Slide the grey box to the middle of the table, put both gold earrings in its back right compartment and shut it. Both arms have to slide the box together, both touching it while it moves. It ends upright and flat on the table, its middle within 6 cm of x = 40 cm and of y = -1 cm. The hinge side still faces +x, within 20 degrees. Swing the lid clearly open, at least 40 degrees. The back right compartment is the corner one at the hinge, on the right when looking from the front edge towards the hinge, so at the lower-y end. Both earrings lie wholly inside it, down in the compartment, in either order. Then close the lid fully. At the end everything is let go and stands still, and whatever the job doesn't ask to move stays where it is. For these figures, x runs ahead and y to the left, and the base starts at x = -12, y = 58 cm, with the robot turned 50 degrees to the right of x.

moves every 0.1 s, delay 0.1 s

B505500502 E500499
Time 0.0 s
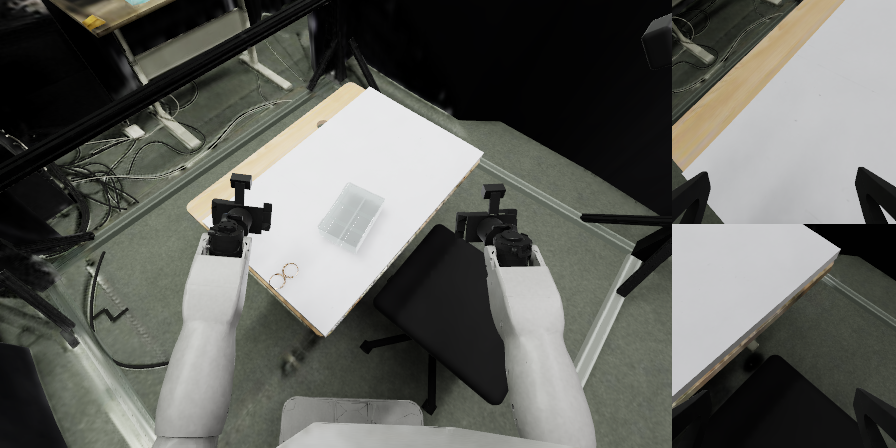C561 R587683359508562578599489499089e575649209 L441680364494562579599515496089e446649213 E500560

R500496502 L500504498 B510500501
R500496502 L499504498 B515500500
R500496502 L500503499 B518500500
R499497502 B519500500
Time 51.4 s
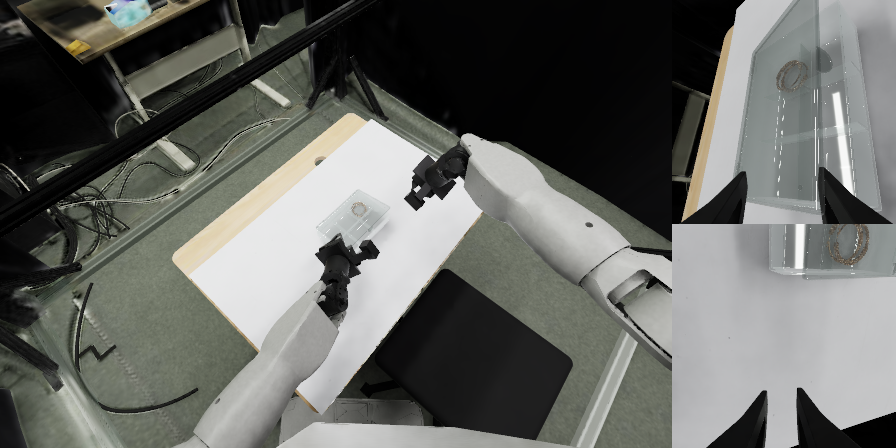C561 R552687376474594523429466562018e610617266 L503698344517546587557567453044e438648204 E500560

L491502488
L490501486
L484501483
L482500481
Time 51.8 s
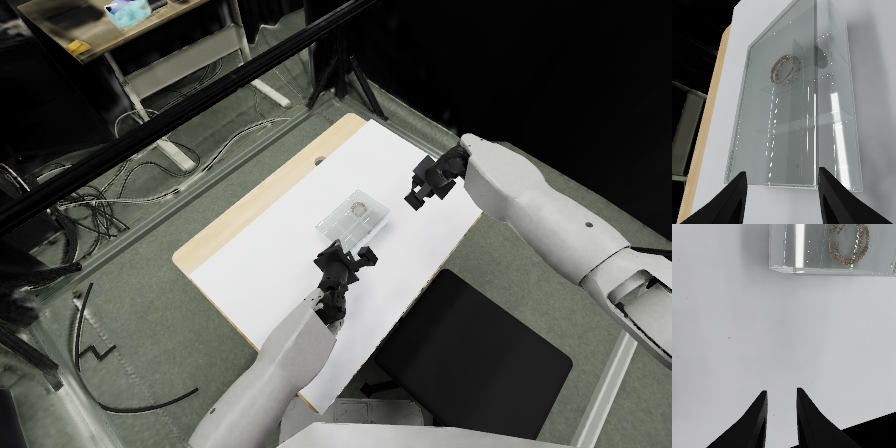C561 R552687376474594523429466562018e610617266 L500698339518546587558567453044e436647200 E500560

L481495478
L483492479
L486490482
L490495489
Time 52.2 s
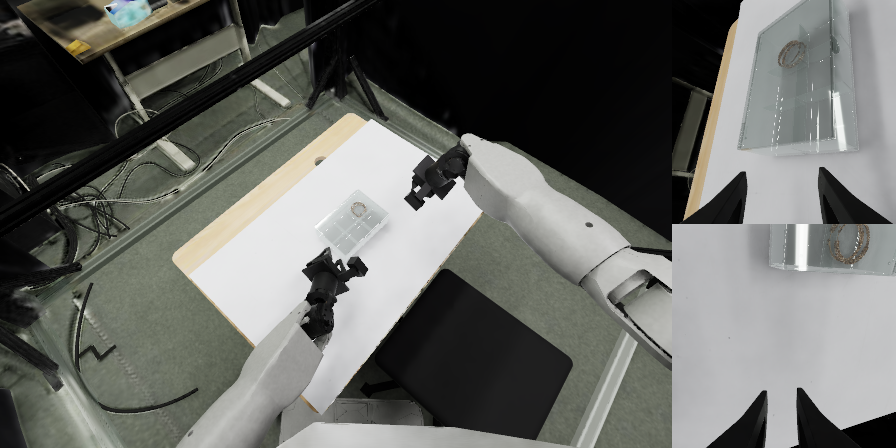C561 R552687376474594523429466562018e610617266 L494694332518545588558567454044e430645194 E500560

L492496490
L493496491
L492495491
L493497491
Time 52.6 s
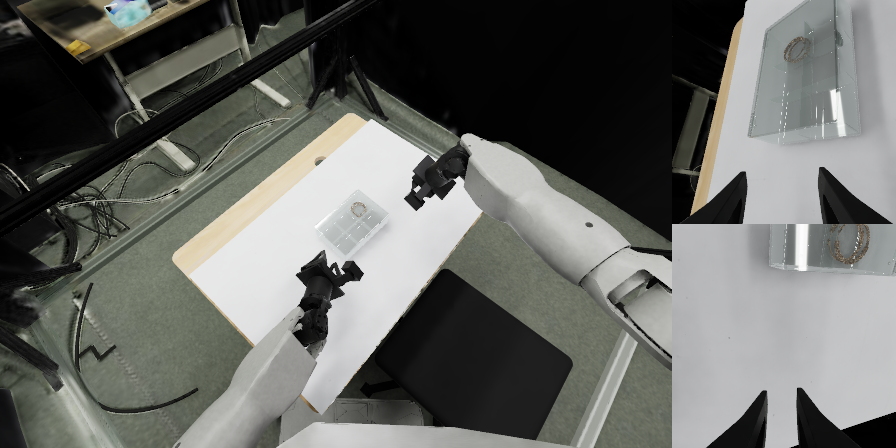C561 R552687376474594523429466562018e610617266 L492692329517545588558567454044e427644190 E500560

L493498492
L494498493
L494498494
L494497494
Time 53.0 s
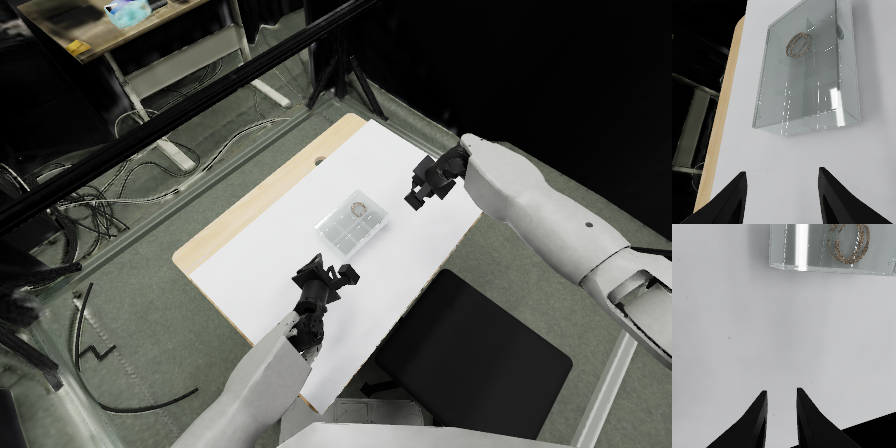C561 R552687376474594523429466562018e610617266 L490691326517545588558567454044e425642188 E500560

L496498495
L497500497
L498501499
L498501499
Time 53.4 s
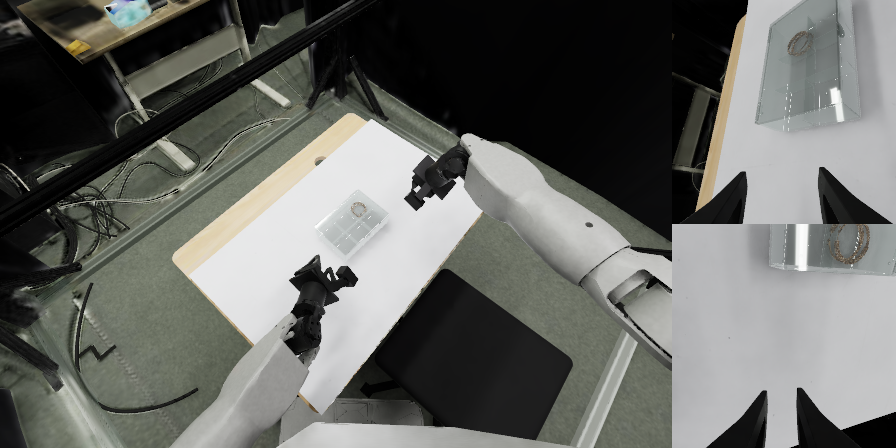C561 R552687376474594523429466562018e610617266 L489690325517545588558567454044e424642187 E500560

L498501499
hold
hold
hold
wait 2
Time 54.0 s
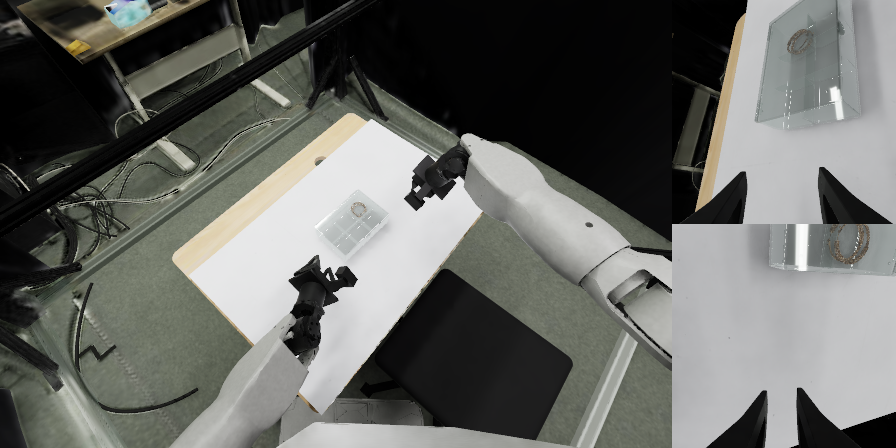C561 R552687376474594523429466562018e610617266 L489690325517545587558567454044e424642187 E500560

hold
hold
hold
hold
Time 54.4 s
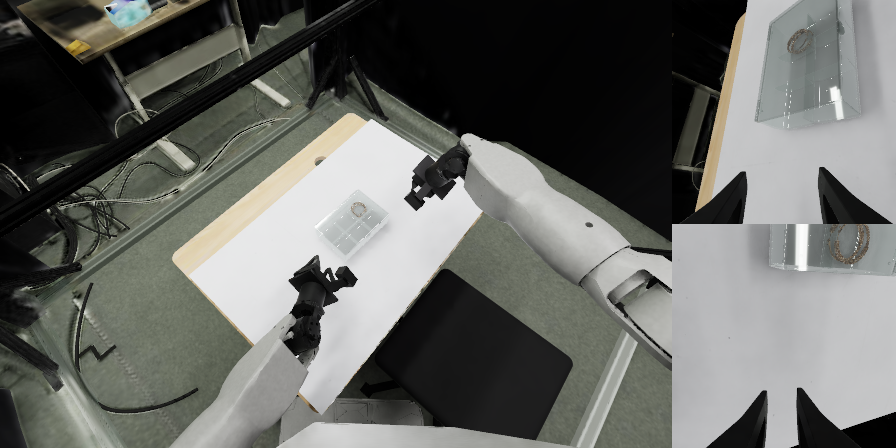C561 R552687376474594523429466562018e610617266 L489690325517545587558567454044e424642187 E500560

hold
hold
hold
hold
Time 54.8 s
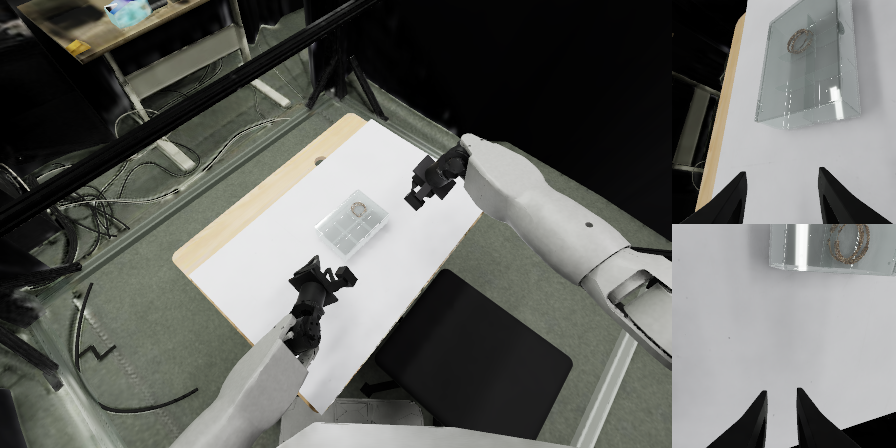C561 R552687376474594523429466562018e610617266 L489690325517545587558567454044e424642187 E500560

done
